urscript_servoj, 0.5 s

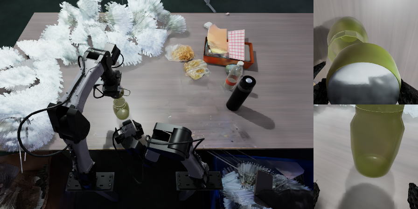R joints 70 116 35 64 42 12, 253 104 56, 88 42 -22, 44 -90 3, 93. L joints -17 108 114 -86 2 -105, 364 133 209, 15 -9 -98, 99 -4 16, 70. Camera -171 -45 912, 54 -1 -84, -1 -100 1
servoj([1.2208, 2.0324, 0.6036, 1.1093, 0.7388, 0.2007]) # right
rq_move(3) # right
servoj([-0.2972, 1.8894, 1.9921, -1.4967, 0.0406, -1.8351]) # left
rq_move(66) # left

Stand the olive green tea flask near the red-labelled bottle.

servoj([1.2331, 2.1580, 0.7030, 1.2403, 0.8907, 0.1689]) # right
rq_move(0) # right
servoj([-0.2984, 1.8995, 1.9584, -1.5643, 0.0087, -1.8609]) # left
rq_move(176) # left
